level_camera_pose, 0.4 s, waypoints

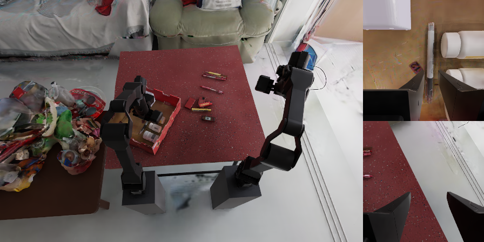R 397 658 509, 20 86 46, 92 -1 -39, 50. L -189 836 483, 3 100 2, 91 -2 -42, 19. Camera 879, -1 87 49, 100 1 0
R599664377520586546592499461050 L453709371503600502591498458019

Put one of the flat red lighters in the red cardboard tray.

R599664377520586546592499461051 L460683374503600504590499457052
